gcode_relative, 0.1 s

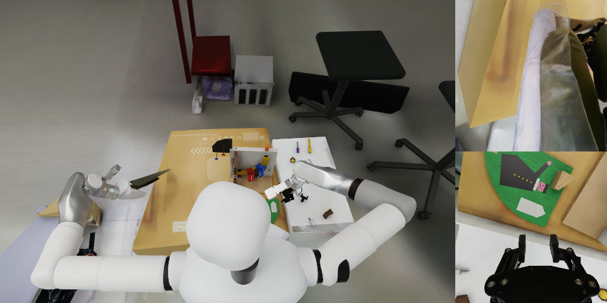R 380 -219 81, 4 24 -97, 91 38 13, 32. L 384 417 113, 19 -48 -86, 19 -84 51, 70. Camera -160 33 1250, 56 -1 -83, -4 -100 -1

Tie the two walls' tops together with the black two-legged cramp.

T1 G91 G1 X-2.0 Y-17.0 Z-6.4 A-4.6 B-2.2 C4.1 S32.3
